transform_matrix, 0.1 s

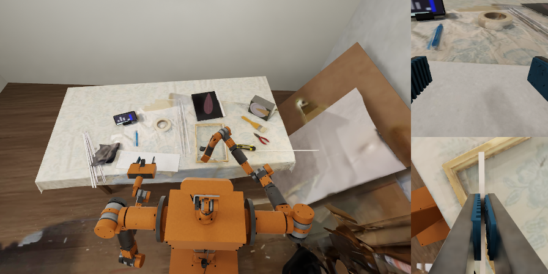R 502 14 61, 8 25 -97, 94 -33 -1, 3. L 456 397 75, 92 2 -39, 3 -100 2, 88. Camera -180 4 1348, 54 1 -84, 3 -100 1
right matrix: 0.321 0.944 0.079 0.502 0.910 -0.331 0.250 0.014 0.262 -0.009 -0.965 0.061; gripper: 0.003
left matrix: 0.394 0.031 0.919 0.456 0.029 -0.999 0.021 0.397 0.919 0.018 -0.394 0.075; gripper: 0.088

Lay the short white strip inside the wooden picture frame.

right matrix: 0.345 0.935 0.083 0.507 0.903 -0.355 0.241 0.013 0.255 -0.008 -0.967 0.063; gripper: 0.000
